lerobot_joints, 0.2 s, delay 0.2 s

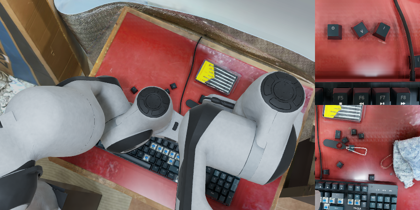R joints 0 -38 0 -158 1 121 45, 332 -232 303, -1 2 -100, -3 -100 -2, 78. L joints -34 8 -5 -155 3 163 8, 306 -33 86, -1 1 -100, -9 -100 -1, 0. Camera 117 -108 1166, 23 8 -97, 31 -95 0
{"right_j1.pos": -0.4, "right_j2.pos": -37.5, "right_j3.pos": -0.5, "right_j4.pos": -158.5, "right_j5.pos": 1.1, "right_j6.pos": 120.8, "right_j7.pos": 45.0, "right_grip.pos": 100, "left_j1.pos": -34.1, "left_j2.pos": 8.5, "left_j3.pos": -5.4, "left_j4.pos": -155.0, "left_j5.pos": 2.9, "left_j6.pos": 162.7, "left_j7.pos": 7.8, "left_grip.pos": 0}

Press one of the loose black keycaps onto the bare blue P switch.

{"right_j1.pos": -0.4, "right_j2.pos": -37.5, "right_j3.pos": -0.5, "right_j4.pos": -158.5, "right_j5.pos": 1.1, "right_j6.pos": 120.8, "right_j7.pos": 45.0, "right_grip.pos": 100, "left_j1.pos": -36.4, "left_j2.pos": 12.9, "left_j3.pos": -0.8, "left_j4.pos": -150.9, "left_j5.pos": -0.5, "left_j6.pos": 163.1, "left_j7.pos": -19.4, "left_grip.pos": 18}
